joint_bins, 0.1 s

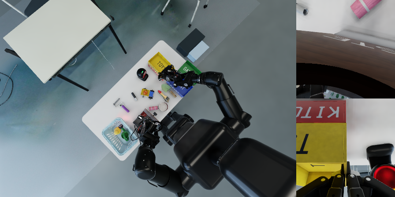R joints 82 -18 -37 62 -36 -1 -22, 544 -245 99, 64 -3 -77, 4 100 0, 4. L joints -112 10 49 -99 -106 29 -4, 352 155 132, 24 4 -97, -95 -21 -24, 55. Camera 385 66 1047, 7 -7 -100, -71 -71 0

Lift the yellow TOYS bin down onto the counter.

132 126 129 132 129 129 126 0 126 126 131 128 126 125 129 162
